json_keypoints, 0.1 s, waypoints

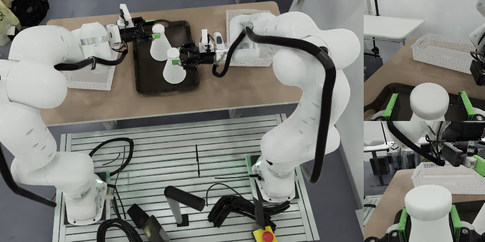R 446 -26 144, 4 100 0, 100 -4 0, 46. L 577 35 175, 25 -95 -18, -96 -26 7, 73. Camera -268 0 1120, 40 -3 -92, -10 -99 -2
{"right": {"points": [440.3, -145.9, 144.8, 412.5, -24.6, 144.5, 478.6, -27.5, 144.4]}, "left": {"points": [546.8, 149.0, 197.3, 531.9, 22.6, 178.4, 621.2, 47.1, 172.1]}}

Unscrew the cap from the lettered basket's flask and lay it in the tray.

{"right": {"points": [440.4, -146.3, 145.1, 432.5, -25.8, 144.2, 459.2, -27.0, 144.1]}, "left": {"points": [540.3, 146.9, 247.4, 523.9, 26.2, 205.7, 612.0, 54.2, 194.3]}}
